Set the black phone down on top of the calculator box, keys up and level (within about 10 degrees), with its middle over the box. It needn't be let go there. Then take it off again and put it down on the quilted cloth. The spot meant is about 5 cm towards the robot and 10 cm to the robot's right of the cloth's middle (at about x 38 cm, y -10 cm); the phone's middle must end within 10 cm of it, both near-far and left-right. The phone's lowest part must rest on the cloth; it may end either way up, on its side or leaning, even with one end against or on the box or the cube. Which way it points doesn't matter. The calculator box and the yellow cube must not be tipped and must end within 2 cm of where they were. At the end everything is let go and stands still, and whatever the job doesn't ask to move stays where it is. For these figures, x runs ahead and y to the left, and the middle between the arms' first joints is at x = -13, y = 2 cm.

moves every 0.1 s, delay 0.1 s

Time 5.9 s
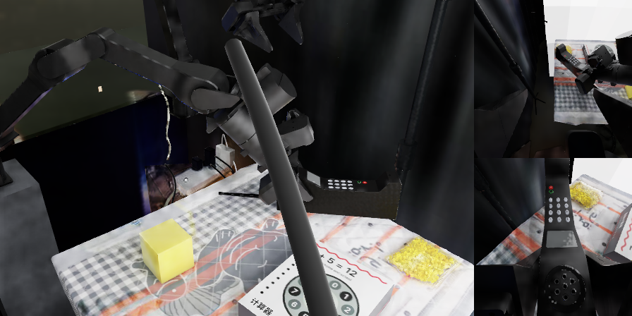C530 R532608401569571491488499401034 L525557451550566444427498432086

hold
hold
R501498500
hold
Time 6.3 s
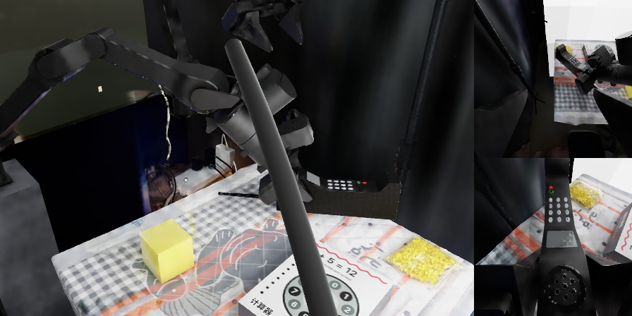C530 R532608401569571491488499401034 L525557451550566444427498432086

R501497500
hold
hold
R497497495
R494494489
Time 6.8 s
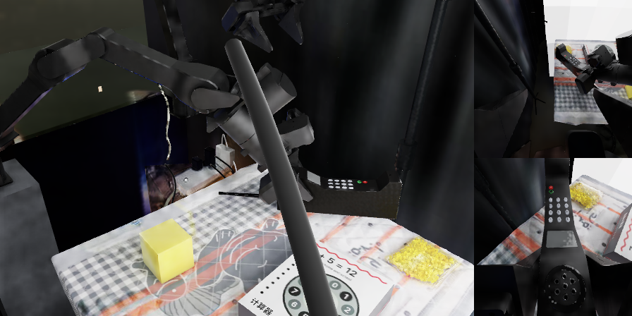C530 R532608401569571491488499401034 L525557451550566444427498432086

R488490476500499500490
R484486467
R478485456500498500490
R475485450
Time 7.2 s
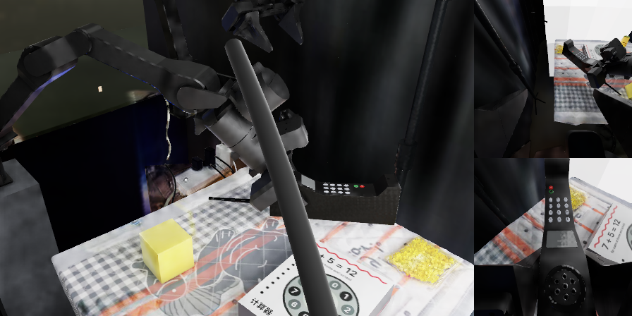C530 R527603390570571492489499401034 L525557451550566444427498432086

R474487447500499501490
R475489446
R475495447499500501490
R475501447
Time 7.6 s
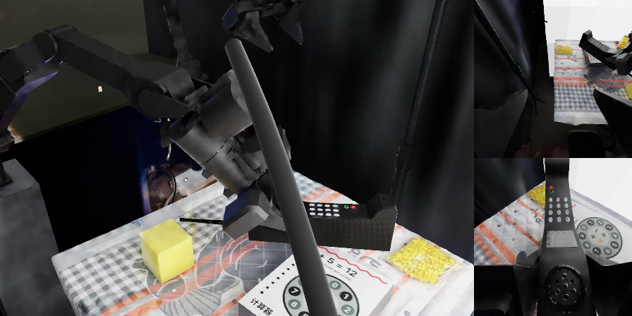C530 R518599369569572493490500401034 L525557451550566444427498432086

R479509454
R483514461500501499490
R490515477
R494516487
